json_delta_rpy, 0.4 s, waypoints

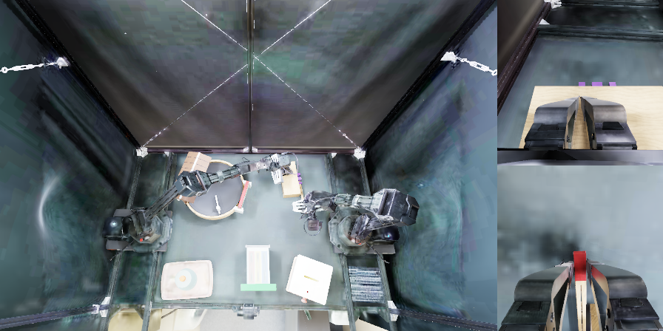R 103 -265 28, 1 0 -100, -6 100 0, 11. L 290 -202 61, 10 -83 -55, -99 -11 -1, 0. Camera -221 -1 1245, 42 1 -91, 1 -100 0

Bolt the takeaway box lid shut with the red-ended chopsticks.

{"right": {"position": {"x": 13.4, "y": 1.7, "z": 0.9}, "rotation": {"roll": -0.1, "pitch": 0.1, "yaw": 0.5}, "grip": 0.00}, "left": {"position": {"x": -2.9, "y": 1.1, "z": -7.1}, "rotation": {"roll": 0.9, "pitch": 0.5, "yaw": -0.3}}}
